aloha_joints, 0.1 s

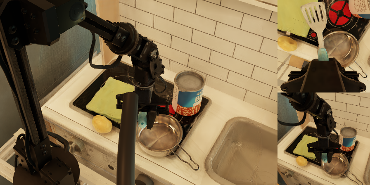R joints -6 2 44 -2 46 -30, 213 -33 70, -7 -3 -100, 43 -90 -1, 19. Camera -148 -269 601, 57 39 -73, 56 -83 0
[-0.104, 0.032, 0.776, -0.038, 0.809, -0.522, 0.39]

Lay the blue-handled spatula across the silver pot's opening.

[-0.209, 0.054, 0.787, -0.065, 0.768, -0.614, 0.00]
